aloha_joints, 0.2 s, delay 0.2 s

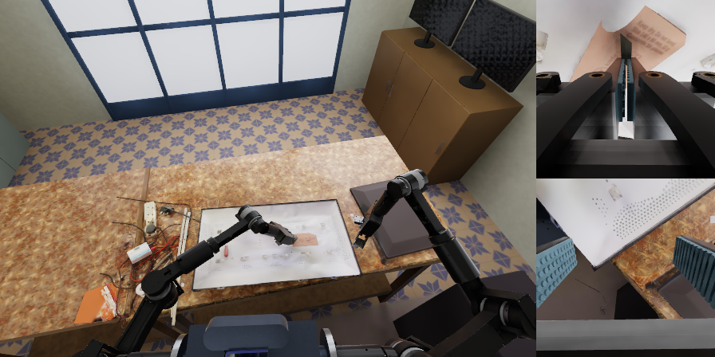R joints 21 29 -85 102 105 -34, 429 -400 220, 5 7 -100, 87 -50 1, 78. L joints 4 109 -35 91 -56 -2, 519 -161 49, 27 -44 -85, 78 62 -7, 1. Camera -41 -50 1195, 63 0 -78, -3 -100 -2
[0.076, 1.901, -0.607, 1.586, -0.981, -0.038, 0.02, 0.373, 0.502, -1.478, 1.774, 1.834, -0.598, 0.93]

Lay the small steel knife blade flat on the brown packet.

[0.078, 1.891, -0.626, 1.598, -0.974, -0.049, 0.21, 0.373, 0.502, -1.478, 1.774, 1.834, -0.598, 0.95]
